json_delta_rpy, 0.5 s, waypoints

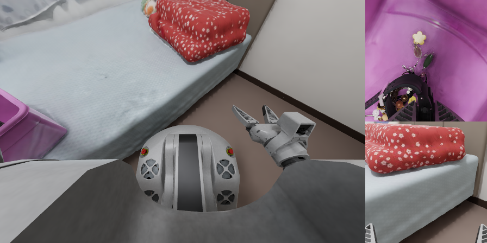R 287 -258 121, 94 0 -34, 0 -100 1, 119. L 180 756 61, 0 10 -99, -100 -6 -1, 18. Base. Head 0 62. Camera 35 25 482, 46 0 -89, 0 -100 0

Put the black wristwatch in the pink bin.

{"right": {"position": {"x": 0.0, "y": 0.0, "z": -0.2}}, "left": {"position": {"x": -0.5, "y": -0.8, "z": -6.5}, "rotation": {"roll": -0.4, "pitch": 0.5, "yaw": 0.0}, "grip": 0.32}}
